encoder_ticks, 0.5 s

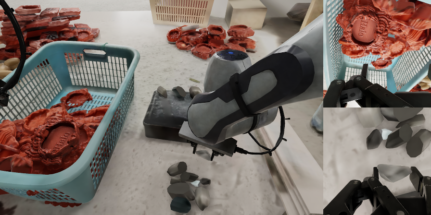R joints 40 1 -16 -147 5 149 48, 414 -118 103, 0 4 -100, 49 87 3, 51. L joints 3 -63 8 -160 5 125 4, 344 366 390, 47 1 -88, -2 100 0, 88. Camera -4 36 672, 75 -4 -66, -5 -100 0
2500,2063,1866,376,2100,3748,2598,51,2079,1327,2134,224,2103,3473,2096,88

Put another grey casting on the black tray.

2499,2059,1859,384,2052,3726,2639,11,2079,1327,2134,224,2103,3473,2096,88
